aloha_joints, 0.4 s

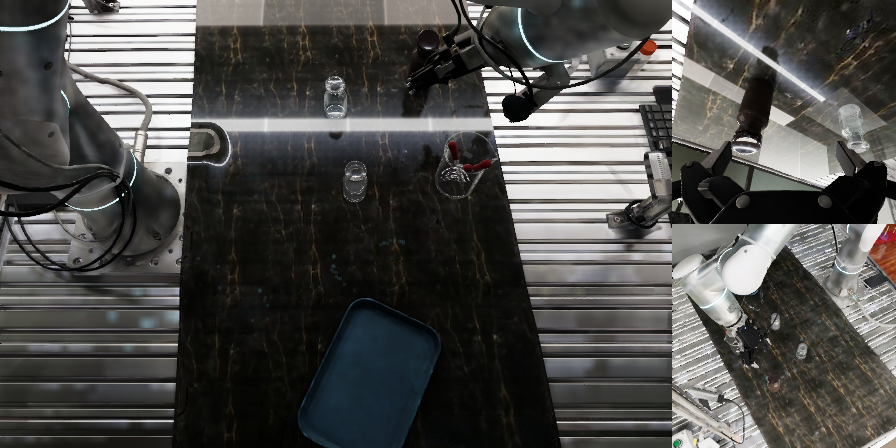R joints 14 -31 1 92 33 19 50, 530 222 148, -28 46 -84, -78 -62 -8, 96. Camera 374 -344 837, -1 37 -93, 100 0 -1
[0.242, -0.537, 0.016, 1.614, 0.576, 0.335, 0.881, 1.00]

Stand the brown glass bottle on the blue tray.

[0.281, -0.663, -0.021, 1.462, 0.717, 0.257, 1.024, 1.00]
